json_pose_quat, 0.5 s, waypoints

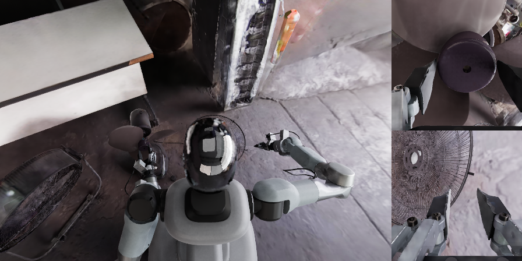R 479 -370 212, 39 40 -83, -4 -89 -45, 28. L 362 313 445, 96 26 -5, 25 -81 53, 65. Camera -190 41 1591, 50 -1 -87, -1 -100 0
{"right": {"position": [0.479, -0.370, 0.212], "rotation": [0.223, -0.955, 0.066, -0.186], "gripper": 0.028}, "left": {"position": [0.362, 0.313, 0.445], "rotation": [0.103, 0.665, 0.292, 0.680], "gripper": 0.065}}

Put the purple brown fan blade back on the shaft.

{"left": {"position": [0.386, 0.319, 0.444], "rotation": [0.009, 0.700, 0.198, 0.687], "gripper": 0.024}}
